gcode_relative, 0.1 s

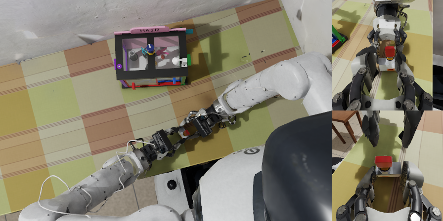R 210 109 39, -31 90 -32, 95 32 0, 45. L 205 132 93, 29 -91 -28, -95 -30 -1, 32. Camera 209 171 1185, 8 -1 -100, -25 -97 -1

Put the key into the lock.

T1 G91 G1 X-4.9 Y-3.7 Z-2.4 A-2.5 B-1.0 C1.2 S0.0
T2 G91 G1 X-2.8 Y-0.7 Z0.0 A1.7 B0.8 C0.8 S32.4
